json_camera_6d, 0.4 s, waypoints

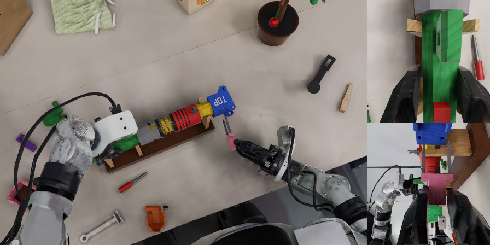R 115 51 882, -89 -44 14, 1 29 96, 18. L -143 49 880, 30 16 94, 39 88 -27, 30. Camera 940, 0 -30 -96
{"right": {"position": [0.115, 0.051, 0.882], "rotation": [0.462, -0.849, 0.256, 0.008, 0.293, 0.956], "gripper": 0.018}, "left": {"position": [-0.143, 0.049, 0.880], "rotation": [0.868, -0.453, -0.202, 0.394, 0.877, -0.273], "gripper": 0.030}}

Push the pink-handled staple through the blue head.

{"right": {"position": [0.114, 0.049, 0.880], "rotation": [0.430, -0.862, 0.267, -0.005, 0.294, 0.956], "gripper": 0.000}, "left": {"position": [-0.141, 0.050, 0.880], "rotation": [0.867, -0.454, -0.206, 0.395, 0.878, -0.270], "gripper": 0.000}}
